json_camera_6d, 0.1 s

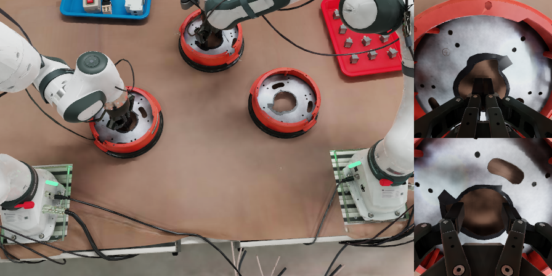R 16 -351 1259, -1 36 93, 72 -64 25, 56. L -264 -53 1153, 0 34 94, 45 -84 30, 0. Camera 1085, 0 -34 -94
{"right": {"position": [0.016, -0.351, 1.259], "rotation": [-0.692, -0.677, 0.251, 0.722, -0.644, 0.253], "gripper": 0.056}, "left": {"position": [-0.264, -0.053, 1.153], "rotation": [-0.894, -0.420, 0.157, 0.448, -0.841, 0.303], "gripper": 0.000}}

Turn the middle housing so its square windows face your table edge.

{"right": {"position": [0.015, -0.349, 1.261], "rotation": [-0.885, -0.441, 0.150, 0.466, -0.828, 0.312], "gripper": 0.070}, "left": {"position": [-0.264, -0.053, 1.153], "rotation": [-0.894, -0.420, 0.157, 0.448, -0.841, 0.303], "gripper": 0.000}}
